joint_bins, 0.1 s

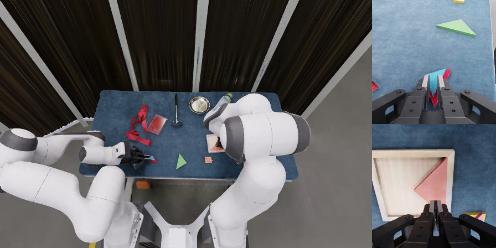R joints 27 3 -24 -158 37 155 9, 372 -226 53, -3 23 -97, -100 -7 1, 1. L joints 80 56 -38 -143 148 205 -68, 294 169 38, 21 -79 -58, -97 -25 -1, 10. Camera -169 -37 1127, 53 -1 -85, 1 -100 1

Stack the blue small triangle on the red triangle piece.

128 128 128 128 128 128 128 0 128 129 128 128 128 128 128 0
